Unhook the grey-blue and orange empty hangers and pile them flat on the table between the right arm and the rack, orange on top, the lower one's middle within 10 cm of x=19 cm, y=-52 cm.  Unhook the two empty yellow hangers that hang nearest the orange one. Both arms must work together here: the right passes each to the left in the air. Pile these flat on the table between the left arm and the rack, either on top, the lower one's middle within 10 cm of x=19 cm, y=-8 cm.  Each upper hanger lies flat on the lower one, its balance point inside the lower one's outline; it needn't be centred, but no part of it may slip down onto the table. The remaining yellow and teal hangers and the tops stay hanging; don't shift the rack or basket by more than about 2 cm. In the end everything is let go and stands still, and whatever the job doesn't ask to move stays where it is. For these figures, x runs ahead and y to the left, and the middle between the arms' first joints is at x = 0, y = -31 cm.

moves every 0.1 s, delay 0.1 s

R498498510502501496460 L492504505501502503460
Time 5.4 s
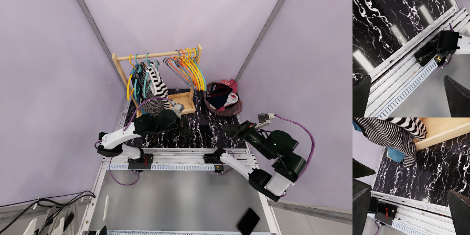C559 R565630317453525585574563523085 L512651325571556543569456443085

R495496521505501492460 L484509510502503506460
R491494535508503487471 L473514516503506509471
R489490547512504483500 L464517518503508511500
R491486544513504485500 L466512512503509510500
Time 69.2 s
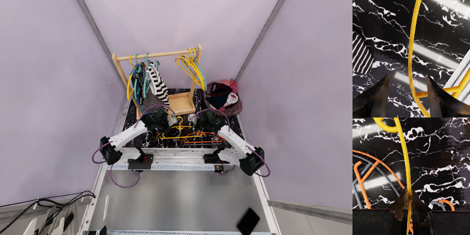C559 R529701352434570527527487596005 L476701347539587529540512409044

L510508504
L509505504
L508502503
L508502503
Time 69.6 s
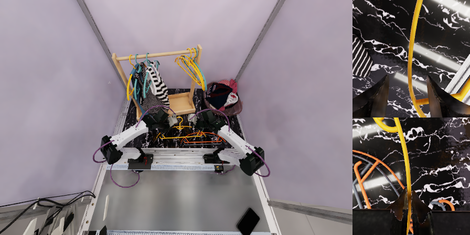C559 R529701352434570527527487596005 L477704347539587529540512409044

L507502502
L507502502
L506502501
L504501501
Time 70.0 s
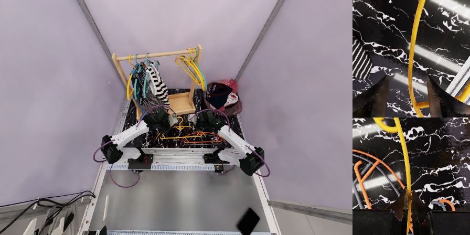C559 R530701351434570527526488596005 L478704348540587529541512409044

L502499501
hold
hold
hold
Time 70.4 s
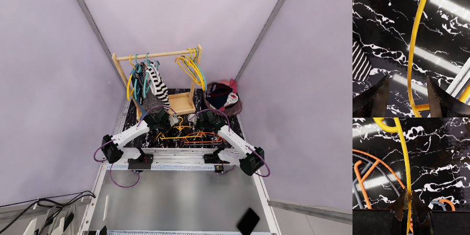C559 R530701351434570527527488596005 L479704348540587530541512410044

L500500500500500500460
L500500500500500500460
L500500500500500500469
L499500500500499501495
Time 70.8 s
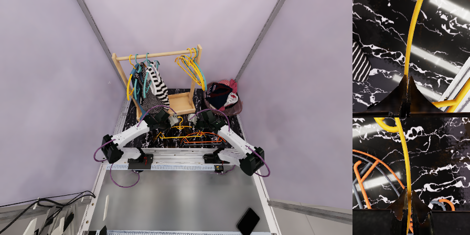C559 R530701352434570528527487596005 L479704348541587529541511410005

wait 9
L499499501
L499499501
L499499501
L499499501
L499498501
L499499501
R500500500499500500527 L499499501
R500500500500500500527 L499499501
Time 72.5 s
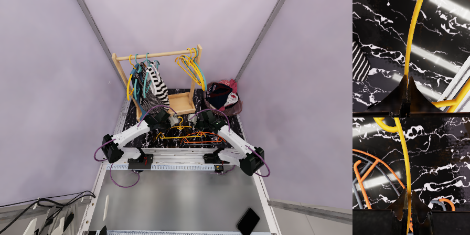C559 R530701352435570528527488596004 L480704348540587529541511410005

R499500500500500500523
L504497499500502497496
L505497499500503496496
L505497499500503496496
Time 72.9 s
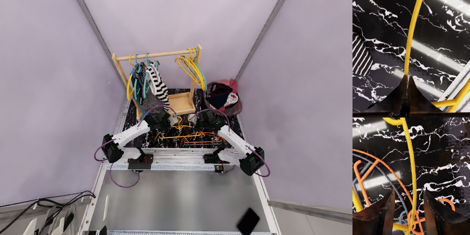C559 R530701352435570528527488596030 L478705348536588531544514411005

L506497499500503496496
R507493498500500500514 L506497499500503497496
R514486496500500500514 L504497500501502497496
R520473498503500499510 L503497501
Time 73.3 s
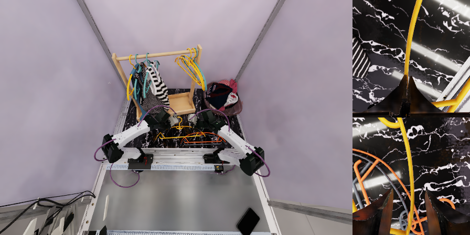C559 R531702351435571527527488596039 L479705347538588529543512410005

R523459502508501499500 L502498501
R516461503509499500500
R510465511512500498500 L490505500498502503496
R506470519514502495500 L481511500496504505496
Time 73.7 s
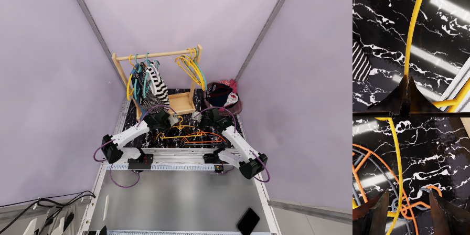C559 R536692353436569534530482594044 L480704348541586530542512410005

R503474522514503495500 L479512499495504505496
R502471530517505494500 L469518494492506507496
R499469535519506493500 L461524488488508509496
R497469536519506494500 L461526486487508509496
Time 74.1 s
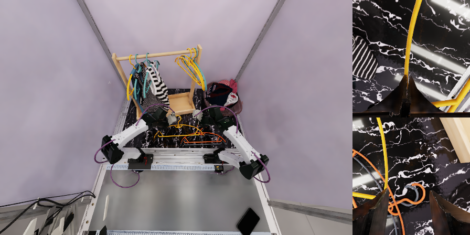C559 R538687356439568541531473591044 L476704351540587529540512409005

R494463541522508494500 L457528483486509509496
R493460544525510495500 L458528479485511508496
R493463539522509496500 L463525479486510507496
R492459542524510496500 L461524479486508506496
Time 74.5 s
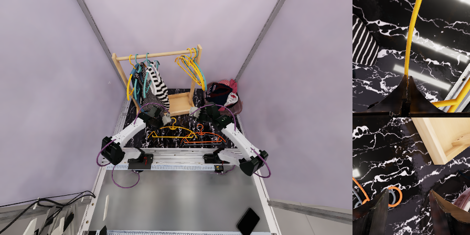C559 R536682364446566552532459585044 L464709351537591521536507407005

R492455544526512496500 L462523478486509505496
R492458538523510497500 L468521478486507504496
R490455539525512498500 L465521478486506503496
R491451540526513498500 L465521477486506502496
